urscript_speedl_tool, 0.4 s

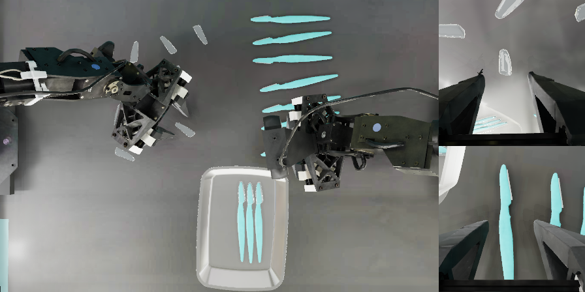R 110 832 12, -37 93 -5, -14 0 99, 35. L -94 834 53, 35 91 -23, 57 -1 82, 38. Camera 870, -2 100 1, 100 2 0

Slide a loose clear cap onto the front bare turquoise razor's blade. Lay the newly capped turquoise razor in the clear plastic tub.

speedl(in_tool([-0.010, -0.003, 0.023, 0.00, 0.00, 0.00]), a=5) # right
rq_move(120) # right
speedl(in_tool([0.008, -0.002, 0.019, 0.00, 0.00, 0.00]), a=5) # left
rq_move(113) # left
